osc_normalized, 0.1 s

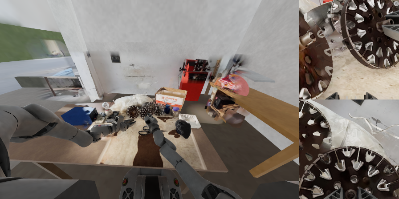R 514 49 76, 94 31 -17, 35 -77 54, 13. L 471 173 22, 70 -60 -39, -65 -76 -1, 26. Base. Camera -111 26 641, 85 0 -53, 0 -100 1

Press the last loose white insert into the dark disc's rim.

[0.000, 0.000, 0.000, 0.000, 0.000, 0.000, 0.83, 0.006, -0.006, -0.002, 0.000, 0.000, 0.000, 0.55, 0.000, 0.000, 0.000]
